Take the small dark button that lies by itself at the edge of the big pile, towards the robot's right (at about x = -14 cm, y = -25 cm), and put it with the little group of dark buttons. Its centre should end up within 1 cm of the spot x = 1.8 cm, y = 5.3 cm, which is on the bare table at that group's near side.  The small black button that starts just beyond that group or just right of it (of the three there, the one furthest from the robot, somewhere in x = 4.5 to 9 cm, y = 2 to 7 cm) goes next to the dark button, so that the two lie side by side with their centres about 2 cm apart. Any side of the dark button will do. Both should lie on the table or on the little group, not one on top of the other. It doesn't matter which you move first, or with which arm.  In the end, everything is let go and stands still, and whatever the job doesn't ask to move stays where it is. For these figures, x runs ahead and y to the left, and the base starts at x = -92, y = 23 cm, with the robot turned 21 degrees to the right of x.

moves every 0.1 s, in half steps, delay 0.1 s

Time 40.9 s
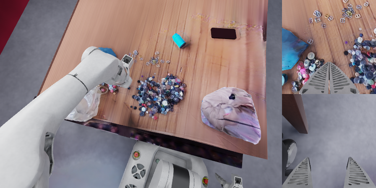C576 R665771166532594516594471483119e599642099 L488691314509598520588501452000e455558236 E500536

L500508500
L500508500
L500508500
L500508500
L500508500
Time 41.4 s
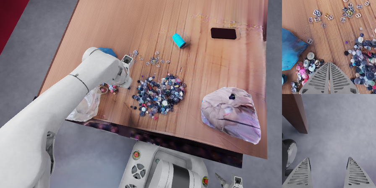C576 R665771166532594516594471483119e599642099 L488692314509598520588501452000e455558237 E500536

L500506500
L498504501
hold
hold
hold
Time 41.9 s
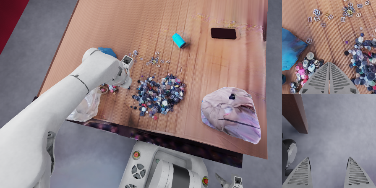C576 R665771166532594516594471483119e599642099 L488692314510598520588501452000e456558237 E500536

hold
hold
L496502501
hold
L498504501
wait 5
L499504498
L499504498
L497504499
L497504499
L497504499
L497504499
L497504499
L497504499
L497504499
L497504499
L497504499
L497504499
L497504499
L497504499
L497504499
L497504499
L501504502
L501502504
L502502506
L502502506
